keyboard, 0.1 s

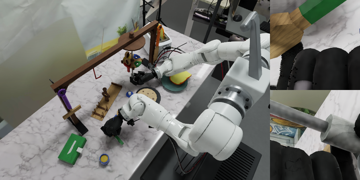R -23 1003 845, -75 48 45, 57 13 81, 20, tips 23 -138 206, 32 -151 190, 12 -122 113, 25 -126 115, 25 -115 98. L -133 1022 453, -11 99 12, -73 1 -69, 28, tips -14 147 191, -4 175 195, -8 130 109, -4 126 98, 9 126 85. Camera 1052, 0 81 59, 100 0 0

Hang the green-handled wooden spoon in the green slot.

R> x20 L> d5 r9 w7 i3 e1 j1 x28
